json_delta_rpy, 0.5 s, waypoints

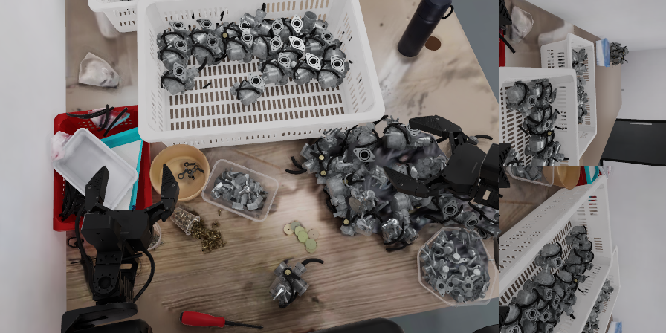R 425 -277 236, 68 64 -36, 72 -68 13, 108. L 481 225 259, 96 -17 -24, -18 -98 -1, 108. Camera 162 69 999, 33 -7 -94, -21 -98 0

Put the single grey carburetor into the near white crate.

{"right": {"position": {"x": -59.4, "y": 69.6, "z": -45.5}, "rotation": {"roll": -10.1, "pitch": 6.5, "yaw": 32.6}}}
